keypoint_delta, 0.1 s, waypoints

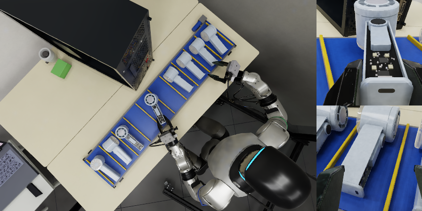R 251 777 213, -88 31 35, 37 2 93, 56. L 14 790 -17, -44 6 89, 87 -20 45, 29. Camera 867, 0 100 6, 100 0 0

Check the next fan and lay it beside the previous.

R500499500499502496503501504 L444403510576588488590569524
